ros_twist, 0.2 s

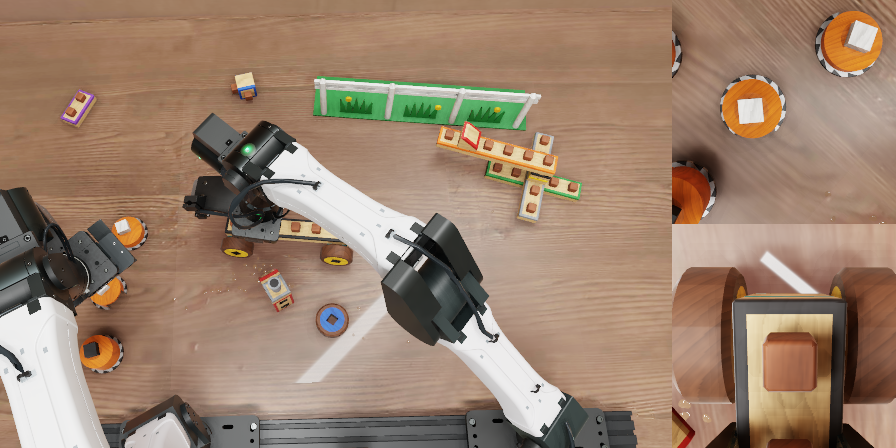R 317 155 63, -1 17 -99, 99 -13 -3, 31. L 217 368 167, 32 18 -93, 64 -76 7, 93. Camera 20 38 903, 33 -1 -94, -2 -100 0

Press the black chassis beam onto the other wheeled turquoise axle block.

right_twist: {linear: {x: -0.006, y: 0.051, z: -0.010}, angular: {x: 0.04, y: -0.01, z: 0.29}}
right_gripper: {position: 0.000}
left_twist: {linear: {x: 0.000, y: 0.000, z: 0.000}, angular: {x: 0.00, y: 0.00, z: 0.00}}
left_gripper: {position: 0.093}
